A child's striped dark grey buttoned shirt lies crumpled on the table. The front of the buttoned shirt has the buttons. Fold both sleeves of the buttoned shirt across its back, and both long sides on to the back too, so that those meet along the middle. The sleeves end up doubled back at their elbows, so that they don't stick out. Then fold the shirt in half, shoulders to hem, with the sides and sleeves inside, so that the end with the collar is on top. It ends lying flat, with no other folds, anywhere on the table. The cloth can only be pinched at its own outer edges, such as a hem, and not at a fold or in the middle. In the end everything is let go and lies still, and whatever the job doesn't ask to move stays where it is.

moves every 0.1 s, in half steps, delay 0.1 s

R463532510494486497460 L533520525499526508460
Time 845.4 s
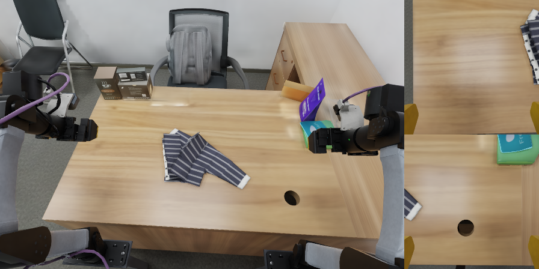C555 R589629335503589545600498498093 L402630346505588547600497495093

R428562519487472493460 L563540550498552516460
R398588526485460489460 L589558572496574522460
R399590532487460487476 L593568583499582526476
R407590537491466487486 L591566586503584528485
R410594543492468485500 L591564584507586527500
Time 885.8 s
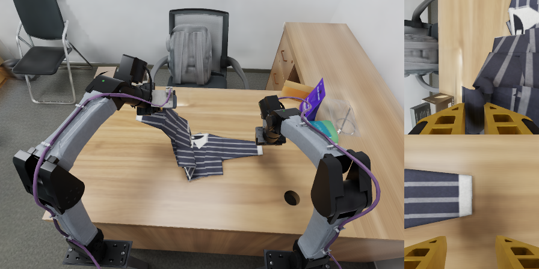C555 R561679370511595531599490497037 L458639385534578553501556417011

L477510490494506503490
L495510490494506501490
L509510491496506498490
L511508491496506496490
L511508493496506496490
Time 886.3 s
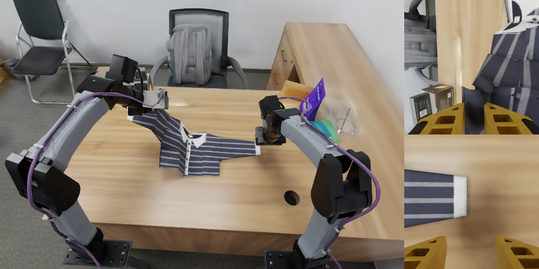C555 R561679370511595531599490497037 L453640385532579552499555417011

L511506493496506496490
L512504495496504496490
L510506495
L506504497
L504504500
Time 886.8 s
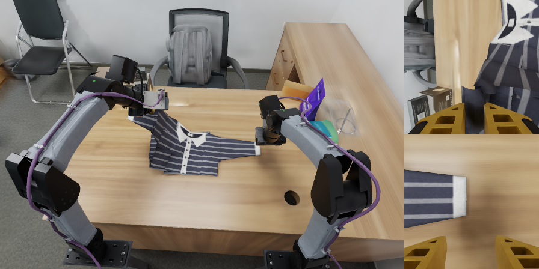C555 R561679370511595531599490497037 L454640384534579551498555416011

L504504500
L502504502
hold
hold
hold
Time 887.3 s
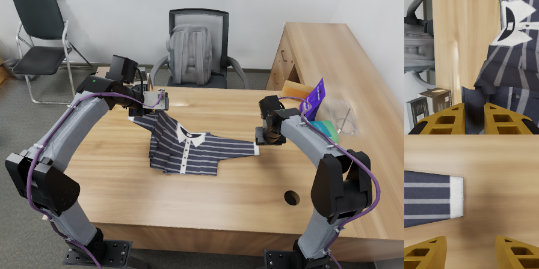C555 R561679370511595531599490497037 L454640384534579550498554416011

hold
hold
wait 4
R491504513493466495500
R480510526487432489500
R472514539485402485500
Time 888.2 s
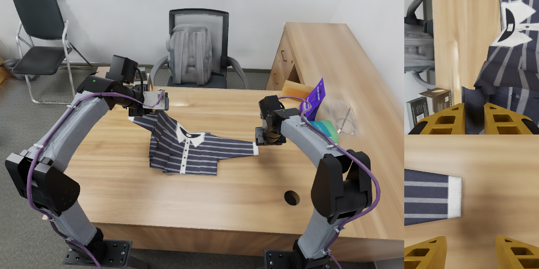C555 R560679371509595531599488507037 L454640384534579550498554416011

R466524543480386484500
R467542533476378482500
R467548529476374482500
R464550528478372484500
R464550528483370486500
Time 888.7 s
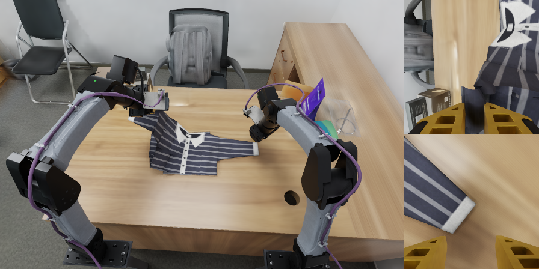C555 R555681382499596528570481569037 L454641384534580550498554416011

R466550519485380489500
R471548513487392493500
R480540500487424495500
R487534493488454499500
R491528487486476501500
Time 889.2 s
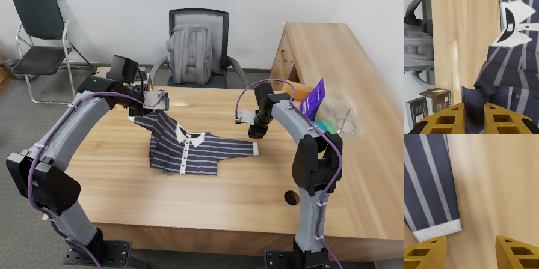C555 R550684388491596525521478595037 L454641384534579550498554416011

R493526489486486501500
R495526490486492501500
R495530490486494503500
R497530488486496503500
R497518490490498501500
